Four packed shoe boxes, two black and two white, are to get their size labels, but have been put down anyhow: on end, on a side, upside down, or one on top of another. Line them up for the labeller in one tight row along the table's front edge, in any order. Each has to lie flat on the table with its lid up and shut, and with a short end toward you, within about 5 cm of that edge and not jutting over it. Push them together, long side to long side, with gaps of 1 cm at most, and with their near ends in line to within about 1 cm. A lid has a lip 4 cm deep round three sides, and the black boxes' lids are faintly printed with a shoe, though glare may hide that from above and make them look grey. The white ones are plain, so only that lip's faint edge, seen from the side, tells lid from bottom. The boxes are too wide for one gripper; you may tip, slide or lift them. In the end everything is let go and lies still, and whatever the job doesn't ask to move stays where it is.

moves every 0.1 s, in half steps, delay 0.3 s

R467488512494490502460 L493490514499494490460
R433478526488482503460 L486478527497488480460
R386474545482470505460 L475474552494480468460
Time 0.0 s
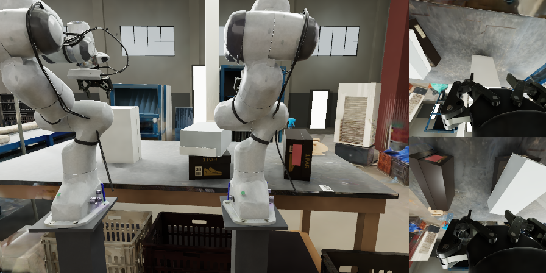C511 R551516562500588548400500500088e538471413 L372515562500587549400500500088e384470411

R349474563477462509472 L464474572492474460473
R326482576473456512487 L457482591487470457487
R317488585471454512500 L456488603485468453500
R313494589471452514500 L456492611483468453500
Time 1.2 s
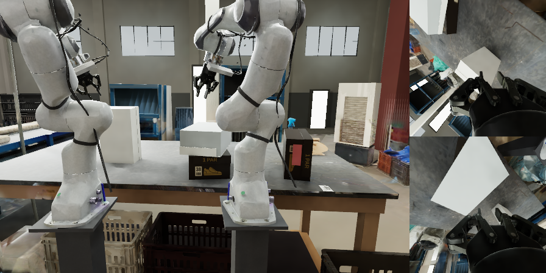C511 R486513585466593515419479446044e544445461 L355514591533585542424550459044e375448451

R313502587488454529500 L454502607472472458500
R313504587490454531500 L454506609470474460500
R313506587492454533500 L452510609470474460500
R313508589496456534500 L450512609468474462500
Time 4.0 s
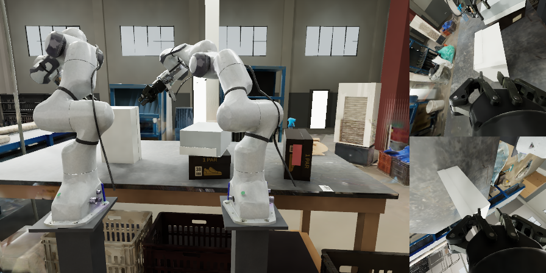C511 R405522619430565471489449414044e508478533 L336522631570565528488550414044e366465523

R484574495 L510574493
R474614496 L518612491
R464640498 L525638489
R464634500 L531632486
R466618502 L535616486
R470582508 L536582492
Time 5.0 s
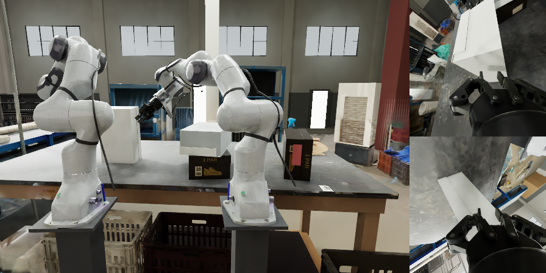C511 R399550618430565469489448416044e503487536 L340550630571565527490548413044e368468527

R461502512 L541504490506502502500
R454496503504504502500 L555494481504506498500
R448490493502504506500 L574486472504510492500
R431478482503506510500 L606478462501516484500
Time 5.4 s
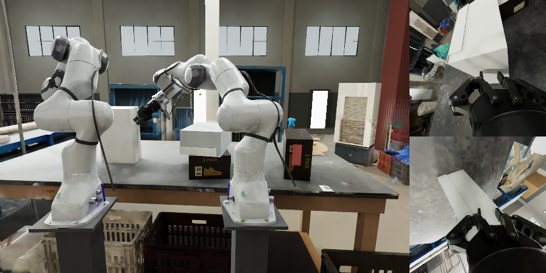C511 R395551620429564470490449415044e502490538 L343552631570566528489548413044e369468528

R414466473503508514500 L634470454499522478500
R414466473503508514500 L634470454499522478500
R414466475503508514500 L634470454499522478500
R414466475503508514500 L634470454499522478500
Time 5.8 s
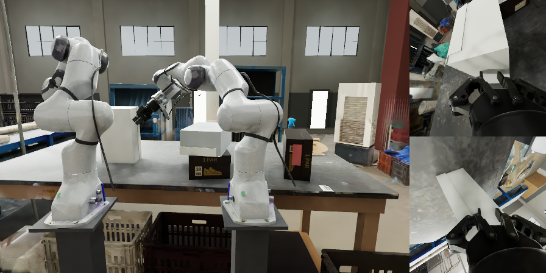C511 R395551620429564470490449415044e502491538 L343552631570566528490548413044e370467527

R414466475503508514500 L636470454499522478500
R414466475503508514500 L636470454499522478500
R414466475503508514500 L636470454499522478500
R414466475503508514500 L636470454499522478500
R414466475503508514500 L636470456499522478500
R415454477503508514500 L636456456499524478500
R417442477503508514500 L636444456501524476500
R421432477505508514500 L637430450503522478500
R426422474505508512500 L637420442503522478500
R430422462505504510500 L636420424503518480500
R435428450502502508500 L635428406501516482500
R432438432502496508500 L636440386499512482500
R431446420504492506500 L637452372497508484500
R430456406506486506500 L640462356497504482500
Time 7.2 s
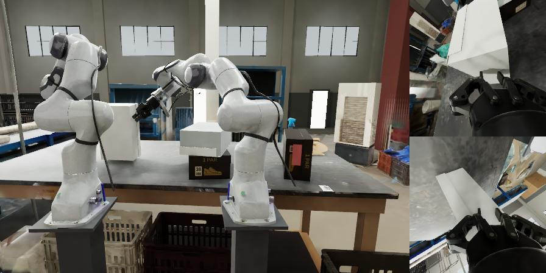C511 R395546619429564470491450414044e502489537 L343546630570565530491550414044e370464524

R430462396506482506500 L641468346499502482500
R429466382508478506500 L645474331499498480500
R429468374508474508500 L646478321501496480500
R428470366508472508500 L648482317501494480500
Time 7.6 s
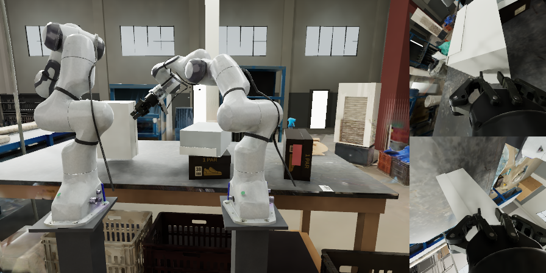C511 R394542612431563465497449414044e503484535 L341543619567565535496551414044e371456512

R430472362506470508500 L650486317503494482500
R430476370506472508500 L651490333503498482500
R431478378506476508500 L652494351503502482500
R432486390506480508500 L651500375505506484500
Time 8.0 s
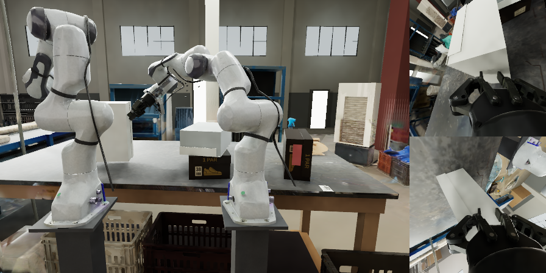C511 R393542599437564456508449414044e503480532 L340543599562565544507551414044e372447491

R432492398506484508500 L648508393503508484500
R433496412504488508500 L647514417503514486500
R433500422504492506500 L647516437503518486500
R434498438504496506500 L644512458503522486500
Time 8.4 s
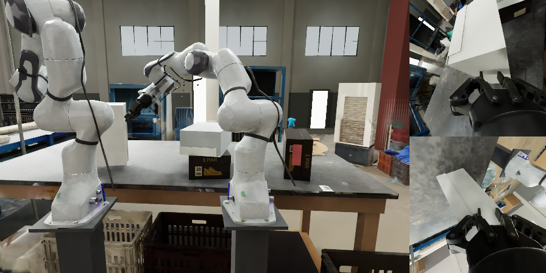C511 R392544586443564448520450416044e502477529 L340545579555564553519552417044e373445468

R437494446504498506500 L638508470505524488500
R435492452504498506500 L635504478505524488500
R435492456506500508500 L629502483507526490500
R436492460506500508500 L627502485507526490500
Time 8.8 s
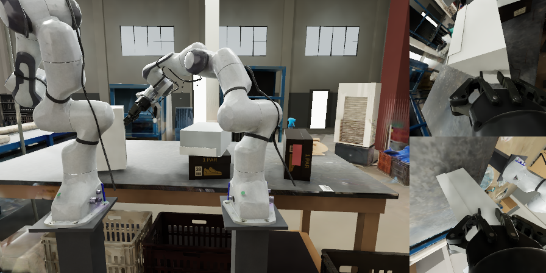C511 R393547583446564446523450417044e502477528 L341549573554564555523551417044e374445461

R436492462506500508500 L623504487507524490500
R436492464506500506500 L623506487507524490500
R436494466506500506500 L622508489505524490500
R436496466506500506500 L620510489507524490500
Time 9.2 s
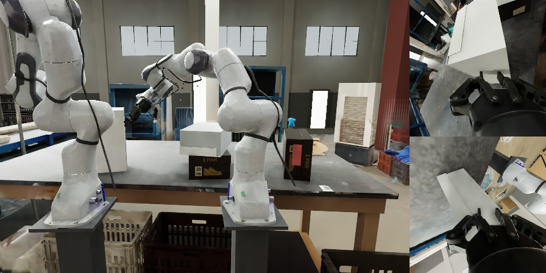C511 R393549582446564446524450417044e502477528 L341550572553565554523551417044e374445461

R436498468506500506500 L620512491507524490500
R434496470506502508500 L620510491507524488500
R436494470506502506500 L620508493505526488500
R436494470506502506500 L620508493505526490500
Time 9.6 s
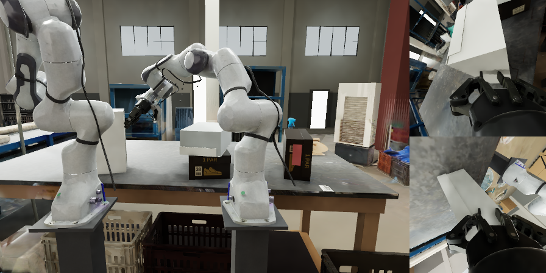C511 R394551581447565445524450417044e502477528 L341552572553565554523551417044e374445461

R438494470506502506500 L622508493505526490500
R438494470506502506500 L622508493505526490500
R438494470506502506500 L622508493505526490500
R438494470506502506500 L622508493505526490500
R438494470506502506500 L622508493505526490500
R457496478504500504500 L584506495504518492500
R477498487502500502500 L548504497502510496500
R492498494 L522502497502506498500
R506500502500500500500 L494500498500500500500
R522500507 L480500495
R537500510 L469502490
R541510510488502501500 L475516485480504497500
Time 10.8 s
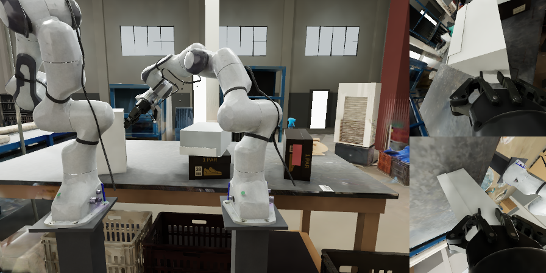C511 R393551581447565445524450417044e502477528 L341552571553565555524551417044e374445461

R540518504474504502500 L483530483461504492500
R528532498456510503500 L493546482435506490500
R514544499444514501500 L499558484417506489500
R502552502436518500500 L503564490405508489500
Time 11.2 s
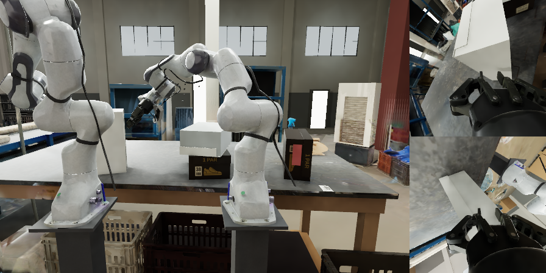C511 R398551583446562443523446419044e504478531 L335550571553566554528546416044e373445465

R494552504434520500500 L504568494399510488500
R488550505434522498500 L504570496397512488500
R486546505434522496500 L502570494397512488500
R484540503436522494500 L502568494401514490500
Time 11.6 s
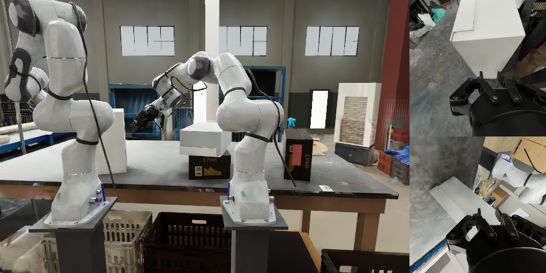C511 R401556582441546433519428434044e506484536 L335554569559576529531512406044e372446478

R482534501439520491500 L500562492405516489500
R482530499445520491500 L500552492413516491500
R482528497449518491500 L497544490419516493500
R480526495451518489500 L497538490425514492500
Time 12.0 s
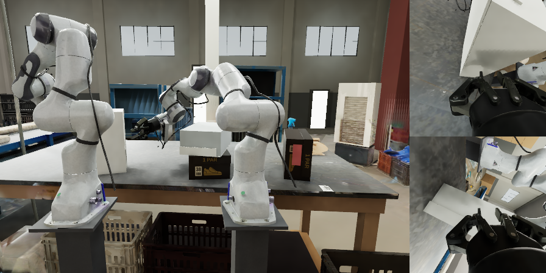C511 R400563583433523429512410459044e507496543 L337562569567574491527464411044e368453505

R480526493453516487500 L497532490429514492500
R477526489459514488500 L500526492440514493500
R473528486465514488500 L504524494448512495500
R469522484475510491500 L508514496466510498500
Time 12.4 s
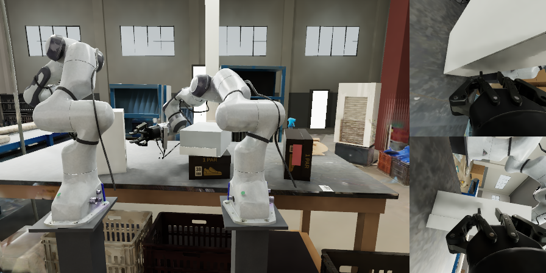C511 R397567584427508432506402482044e508504546 L340569569571559460520430431044e365469527

R467518484486506493500 L514506497480508501500
R467512484492504492500 L520496499490508501500
R465508484496502492500 L526488500494506500500
R461504480496502494500 L540482504496504498500
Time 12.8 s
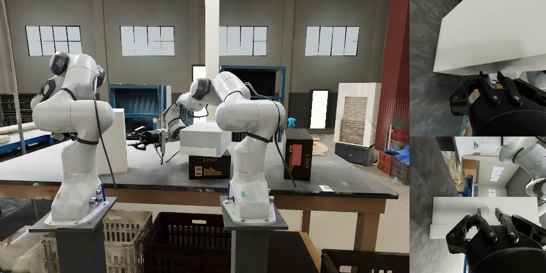C511 R394570583424499435503400497044e508507547 L342573569571544446514415450044e361482537

R448502473496502494500 L554478507496504492500
R432496462 L575470514495502488500
R417490453496502496500 L595464519495502482500
R417490453 L595464519495500482500
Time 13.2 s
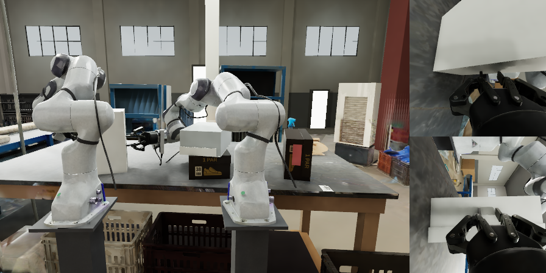C511 R393570582423498436503400499044e507508547 L342574570571544444514414451044e361484538

R417492451 L595464517495500482500
R417492451 L595464517495500482500
R417492451 L595464517495500482500
R417492451 L595464517495500482500
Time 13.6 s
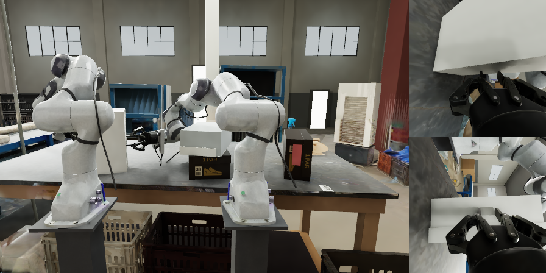C511 R393570582423498436502400500044e507508547 L342573570571544444515414451044e361484538

R417492451 L595466517495500482500
R417492451 L595466517495500482500
R417492451 L595466517495500482500
R417478453 L595452515495502482500
R417464453498502500500 L595440515493502482500
R419452455 L593426513493504482500
R421438456498504498500 L591416509493504482500
R421430458502504496500 L586408505497506482500
R423426458506504496500 L584402503501506484500
R415426457516502499500 L574400504511508485500
R407428455524500503500 L568400506521510487500
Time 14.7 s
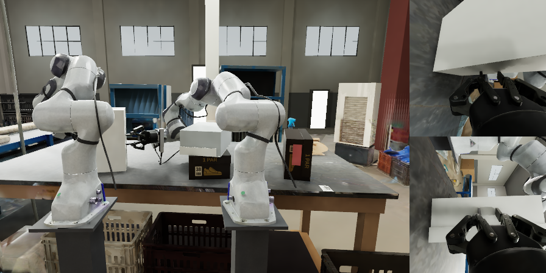C511 R393568583423498436503400500044e507507547 L342570571570544443515414452044e361484537

R391438454540498504500 L557412509535514488500
R379450455554496507500 L547424511549516489500
R369468455566494504500 L541446514559518489500
R366480462570494504500 L543460514563518488500
